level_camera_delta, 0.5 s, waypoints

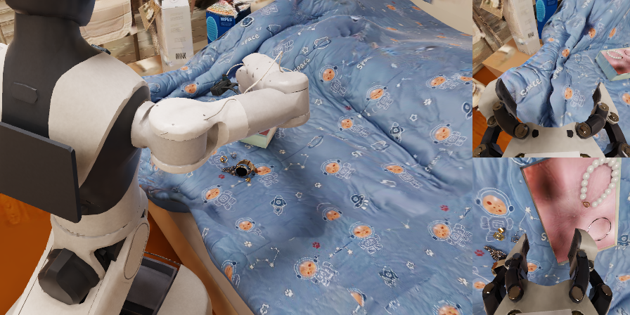R 14 947 1225, -18 94 30, 65 -12 75, 66. L -379 826 1298, 52 25 82, 85 -3 -53, 126. Camera 1041, 0 67 74, 100 0 0

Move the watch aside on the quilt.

R509506360481465489501
